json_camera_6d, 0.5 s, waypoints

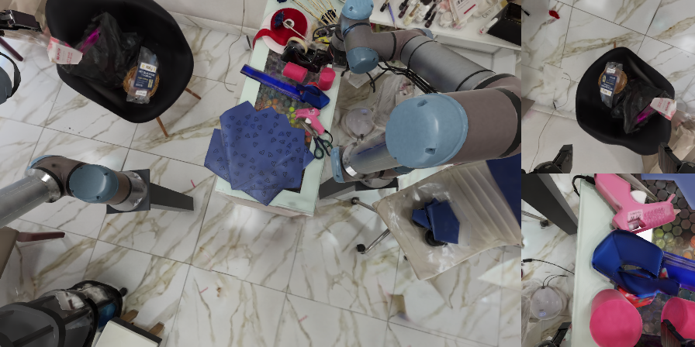R 260 -385 1002, 0 19 98, -99 -17 3, 88. L -603 -364 666, -4 -31 95, -100 9 -1, 88. Camera 1014, -1 -18 -98
{"right": {"position": [0.260, -0.385, 1.002], "rotation": [-0.172, 0.968, -0.183, -0.985, -0.168, 0.033], "gripper": 0.088}, "left": {"position": [-0.603, -0.364, 0.666], "rotation": [0.082, 0.945, 0.316, -0.996, 0.090, -0.012], "gripper": 0.088}}

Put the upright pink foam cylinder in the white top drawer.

{"right": {"position": [0.260, -0.378, 1.031], "rotation": [-0.171, 0.968, -0.184, -0.985, -0.168, 0.033], "gripper": 0.048}, "left": {"position": [-0.603, -0.364, 0.666], "rotation": [0.081, 0.945, 0.316, -0.996, 0.090, -0.012], "gripper": 0.088}}
